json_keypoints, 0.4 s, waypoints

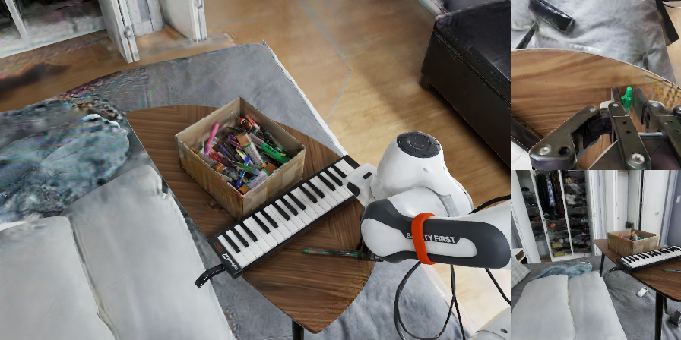R 322 -38 17, 5 8 -100, -82 58 0, 19. Camera -15 459 973, 52 -35 -78, -55 -84 1
{"arm": {"points": [315.6, -47.3, 136.1, 337.7, -49.3, 16.6, 306.2, -27.0, 16.7]}}

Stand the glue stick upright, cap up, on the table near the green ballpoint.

{"arm": {"points": [330.2, -43.8, 198.1, 358.0, -50.3, 78.6, 314.5, -19.7, 78.6]}}
